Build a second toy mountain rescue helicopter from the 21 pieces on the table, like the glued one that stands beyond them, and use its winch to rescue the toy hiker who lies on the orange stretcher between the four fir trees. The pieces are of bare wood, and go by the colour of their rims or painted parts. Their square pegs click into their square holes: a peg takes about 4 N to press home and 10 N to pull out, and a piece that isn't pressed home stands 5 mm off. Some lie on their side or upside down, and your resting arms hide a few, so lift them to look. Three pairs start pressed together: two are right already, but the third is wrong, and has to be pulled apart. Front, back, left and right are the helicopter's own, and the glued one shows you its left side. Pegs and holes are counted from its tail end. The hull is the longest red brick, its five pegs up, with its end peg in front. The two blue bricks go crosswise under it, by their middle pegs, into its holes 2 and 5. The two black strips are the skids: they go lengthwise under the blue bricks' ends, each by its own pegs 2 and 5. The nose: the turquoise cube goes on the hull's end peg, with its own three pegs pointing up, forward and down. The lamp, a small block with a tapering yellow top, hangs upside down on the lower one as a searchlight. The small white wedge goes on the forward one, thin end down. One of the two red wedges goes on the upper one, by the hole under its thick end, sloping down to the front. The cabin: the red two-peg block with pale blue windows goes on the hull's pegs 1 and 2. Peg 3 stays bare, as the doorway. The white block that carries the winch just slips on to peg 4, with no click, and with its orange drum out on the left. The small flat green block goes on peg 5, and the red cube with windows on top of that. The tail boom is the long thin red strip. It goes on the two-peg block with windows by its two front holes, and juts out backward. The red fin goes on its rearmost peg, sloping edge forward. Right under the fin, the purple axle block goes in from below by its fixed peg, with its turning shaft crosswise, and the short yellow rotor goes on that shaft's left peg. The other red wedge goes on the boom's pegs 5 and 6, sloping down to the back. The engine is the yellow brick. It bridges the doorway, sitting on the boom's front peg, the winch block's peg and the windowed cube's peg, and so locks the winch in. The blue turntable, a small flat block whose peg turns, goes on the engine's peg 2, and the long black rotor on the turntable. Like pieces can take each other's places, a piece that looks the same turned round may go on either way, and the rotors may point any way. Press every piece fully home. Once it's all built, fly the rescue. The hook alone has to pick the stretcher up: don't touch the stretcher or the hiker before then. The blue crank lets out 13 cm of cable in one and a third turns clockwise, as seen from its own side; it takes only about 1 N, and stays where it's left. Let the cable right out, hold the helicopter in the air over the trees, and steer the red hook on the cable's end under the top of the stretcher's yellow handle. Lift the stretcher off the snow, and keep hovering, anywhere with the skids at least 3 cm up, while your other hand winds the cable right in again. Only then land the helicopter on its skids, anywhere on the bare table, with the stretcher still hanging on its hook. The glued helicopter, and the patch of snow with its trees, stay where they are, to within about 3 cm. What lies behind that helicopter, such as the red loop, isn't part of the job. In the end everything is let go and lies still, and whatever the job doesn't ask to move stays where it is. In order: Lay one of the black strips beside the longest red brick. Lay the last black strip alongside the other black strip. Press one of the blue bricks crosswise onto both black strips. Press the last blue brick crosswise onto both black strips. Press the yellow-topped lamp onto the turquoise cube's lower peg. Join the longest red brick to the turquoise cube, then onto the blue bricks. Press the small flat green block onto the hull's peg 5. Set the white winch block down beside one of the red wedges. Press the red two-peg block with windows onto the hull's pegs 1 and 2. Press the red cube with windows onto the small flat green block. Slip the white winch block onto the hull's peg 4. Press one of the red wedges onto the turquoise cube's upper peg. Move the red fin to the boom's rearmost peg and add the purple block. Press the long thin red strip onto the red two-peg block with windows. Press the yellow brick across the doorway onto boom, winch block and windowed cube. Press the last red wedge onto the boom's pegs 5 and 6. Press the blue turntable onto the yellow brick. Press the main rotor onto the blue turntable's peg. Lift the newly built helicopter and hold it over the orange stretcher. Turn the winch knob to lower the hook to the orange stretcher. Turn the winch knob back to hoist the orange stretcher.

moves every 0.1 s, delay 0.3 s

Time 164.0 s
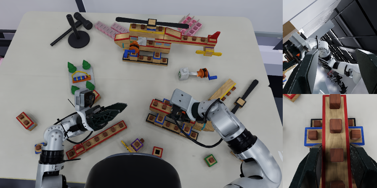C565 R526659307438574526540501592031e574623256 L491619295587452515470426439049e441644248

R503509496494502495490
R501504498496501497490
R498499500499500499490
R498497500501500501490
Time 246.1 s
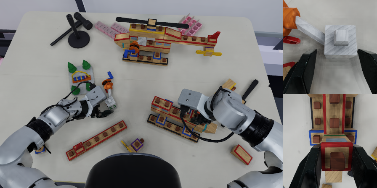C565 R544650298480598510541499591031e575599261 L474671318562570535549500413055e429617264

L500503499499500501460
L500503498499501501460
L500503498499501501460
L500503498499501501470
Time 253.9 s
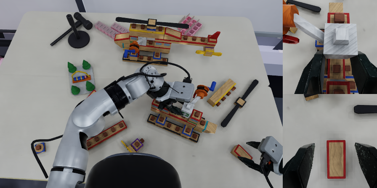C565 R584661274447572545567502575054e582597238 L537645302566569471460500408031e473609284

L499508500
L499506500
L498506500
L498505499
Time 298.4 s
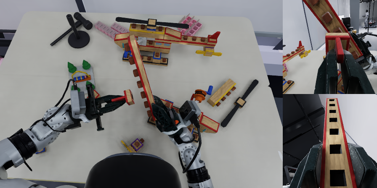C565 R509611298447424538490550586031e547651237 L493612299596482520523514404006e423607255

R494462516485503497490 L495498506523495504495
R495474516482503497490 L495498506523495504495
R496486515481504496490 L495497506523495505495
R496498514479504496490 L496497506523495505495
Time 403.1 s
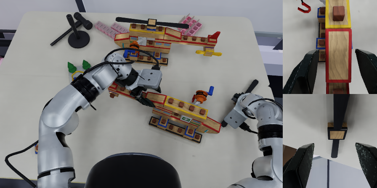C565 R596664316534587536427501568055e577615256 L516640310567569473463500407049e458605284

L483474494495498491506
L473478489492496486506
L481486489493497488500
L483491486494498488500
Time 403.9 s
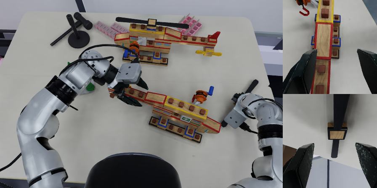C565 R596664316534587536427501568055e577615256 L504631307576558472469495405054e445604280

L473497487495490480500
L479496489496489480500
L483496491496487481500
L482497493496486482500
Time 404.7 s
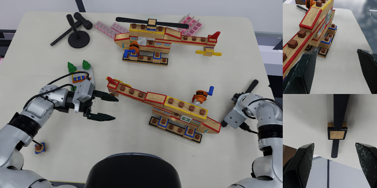C565 R596664316534587536427501568055e577615256 L484635299596524489492487401054e427611261

L481498495496480488500
L481499496496480489500
L480499496496480490500
L480500496495479492500
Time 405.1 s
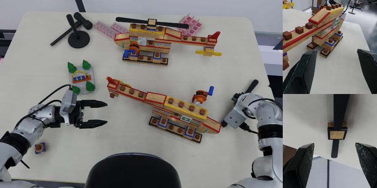C565 R596664316534587536427501568055e577615256 L477636297599510509511480403054e423611252

L479503495494478493500
L479504495493478494500
L479505495493478496500
L479505495493478497500
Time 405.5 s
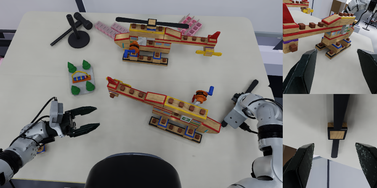C565 R596664316534587536427501568055e577615256 L470637296595502532531472409054e421608245

L479506494493478498500
L478507493492478499500
L477508492491478501500
L477509492491478502500
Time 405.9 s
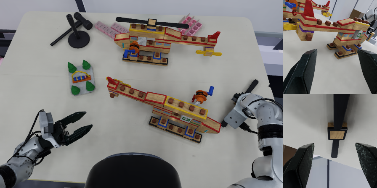C565 R596664316534587536427501568055e577615256 L463639294584502555552464422054e420604241

L478510491491478503500
L477510491490478504500
L478510490490479505500
L479510488490480505500
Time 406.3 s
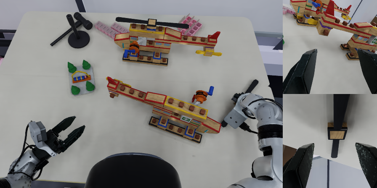C565 R596664316534587536427501568055e577615256 L456641293567508574570459441054e420599240

L479511487489481506500
L479511487489481508500
L479512487488481509500
L480512486488482509500
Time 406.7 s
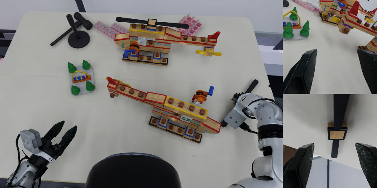C565 R596664316534587536427501568055e577615256 L448643291546518587584459465054e421596239

L478513485488483510500
L476514484488483511500
L471518482488483512500
L467522481488484513500
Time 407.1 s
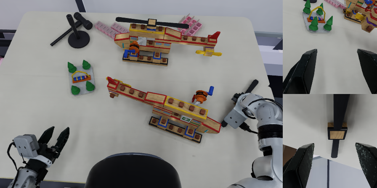C565 R596664316534587536427501568055e577615256 L441645289522531592594467489054e422593239

L465525479489486512500
L468526479489488511500
L472523480491491509500
L478519483492493507500
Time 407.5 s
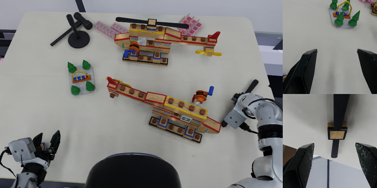C565 R596664316534587536427501568055e577615256 L431650286499541591597480510054e422593239

L482516485493495506500
L484514485493495506500
L485513486493496505500
L488511487494497504500
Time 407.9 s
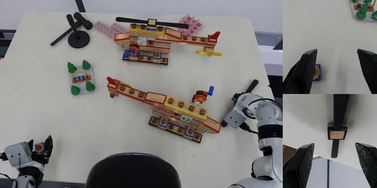C565 R596664316534587536427501568055e577615256 L423655283486545588597489521054e421596238

L489511487494497503500
L489511487494496503500
L489510487494496503500
L489510487494497503500
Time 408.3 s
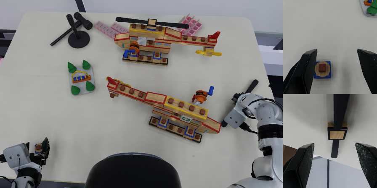C565 R596664316534587536427501568055e577615256 L419658282481547586597494524054e421598238

L491509488495497503500
L494508489495498502500
L496506490496499501500
L498505491496500501500
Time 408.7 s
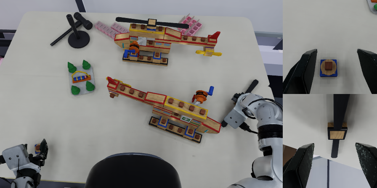C565 R596664316534587536427501568055e577615256 L417659281478548585596497527054e420598237

L497504491496499501500
L497504490496499501500
L498504492497500500500
L499502495
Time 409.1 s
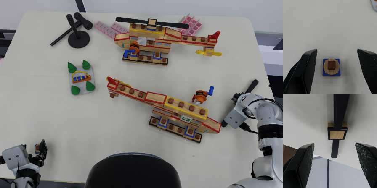C565 R596664316534587536427501568055e577615256 L416660281476548584596498528054e420599237

L499501497
L499500498
hold
hold
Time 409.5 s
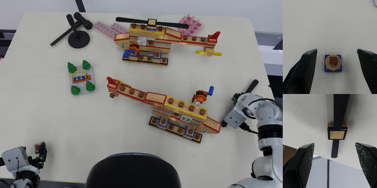C565 R596664316534587536427501568055e577615256 L416661279476550583596499528054e420599237

hold
L498510501
L497518502
L497518501
L498513504
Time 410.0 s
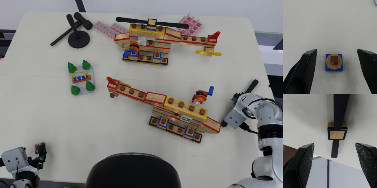C565 R596664316534587536427501568055e577615256 L416661279476550583596499528054e420599237

L498512505
L500509505
L499507504
L500507505
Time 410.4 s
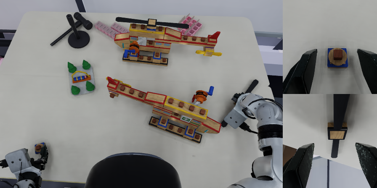C565 R596664316534587536427501568055e577615256 L415667279476551583596499529054e420604236

L500508505
L500505504
L500505504
L501506505
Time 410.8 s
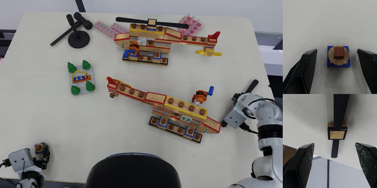C565 R596664316534587536427501568055e577615256 L414670279476551583596500529054e420607236

L501506505
L500504504
L500502504
L501501504
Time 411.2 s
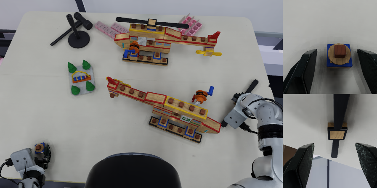C565 R596664316534587536427501568055e577615256 L414673280476551583596500528054e420609235

L501500504
L501500503501500500460
L501499503501500500460
L502499503501500500460
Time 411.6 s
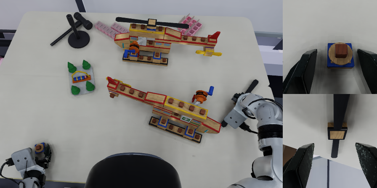C565 R596664316534587536427501568055e577615256 L414673280476551582596500528054e420610235

L502499503501500500470
L502499503501501500470
L502500502500501500470
hold
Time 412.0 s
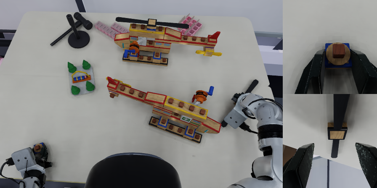C565 R596664316534587536427501568055e577615256 L414673280475551582596500529031e420610235

hold
hold
hold
hold
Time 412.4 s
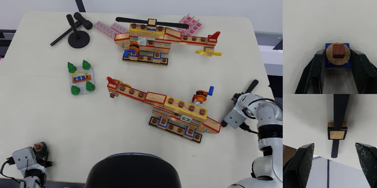C565 R596664316534587536427501568055e577615256 L414674281475551583596500528031e420610236

L500493500
L501486500
L510478502502506497490
L520474503504510495490
L530476504505516493490
L536480506506519492490
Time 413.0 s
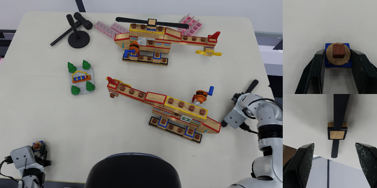C565 R596664316534587536427501568055e577615256 L414670282476550583596500527031e420608236

L538483506506521492490
L538484506506521493490
L538484506506521494490
L539483506507521494490
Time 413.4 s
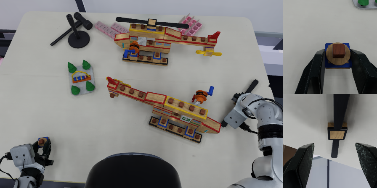C565 R596664316534587536427501568055e577615256 L424662284496545589599492509031e420602237

L539482507507522494490
L539481507507522495490
L538482507507522496490
L539483507506522496490
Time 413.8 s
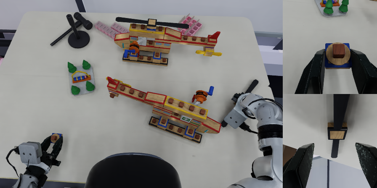C565 R596664316534587536427501568055e577615256 L437656286521538590597485483031e420600238

L539483507506523497490
L539482507506523498490
L539483506506523498490
L539482506505523499490
